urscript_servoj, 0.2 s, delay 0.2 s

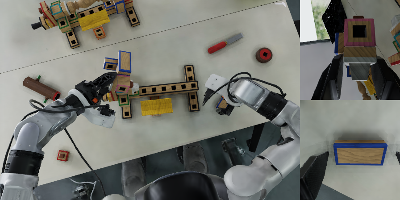R joints -66 -78 64 -14 64 78 21, 223 -240 25, 1 -1 -100, 69 -72 1, 81. L joints -130 87 -129 -2 -13 -39 -10, 315 88 227, 46 -76 -46, -27 38 -89, 31. Camera 146 32 834, 16 -4 -99, -22 -98 0
servoj([-1.1540, -1.3643, 1.1232, -0.2408, 1.1244, 1.3597, 0.3628]) # right
rq_move(1) # right
servoj([-2.2714, 1.5111, -2.2533, -0.0398, -0.2312, -0.6847, -0.1697]) # left
rq_move(158) # left

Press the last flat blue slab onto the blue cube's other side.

servoj([-1.1196, -1.3391, 1.1351, -0.2168, 1.1184, 1.3222, 0.3381]) # right
rq_move(255) # left
